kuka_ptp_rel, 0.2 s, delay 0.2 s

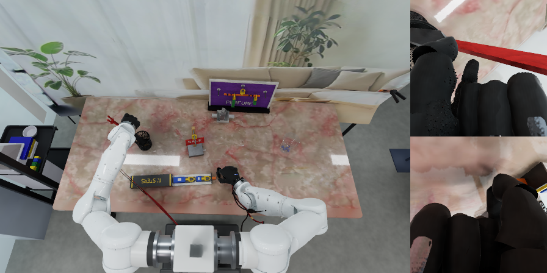R joints -47 -39 -12 -91 -6 8 -39, 375 -88 20, -8 84 -54, -99 -3 11, 0, tips 14 -152 178, 16 -145 171, -26 -133 97, -14 -131 88, 7 -125 77. L joints 54 -46 -59 -84 72 -14 -44, 574 374 180, -4 38 -92, 100 7 -1, 26, tips -43 131 192, -34 152 185, -41 124 94, -31 125 85, -12 122 85. Camera -35 -34 1326, 45 1 -89, 2 -100 0

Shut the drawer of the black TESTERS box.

L: PTP_REL {A1 -0.35, A2 -0.35, A3 0.03, A4 -0.74, A5 -0.09, A6 0.19, A7 -1.26}
L: GRIP(30.3)
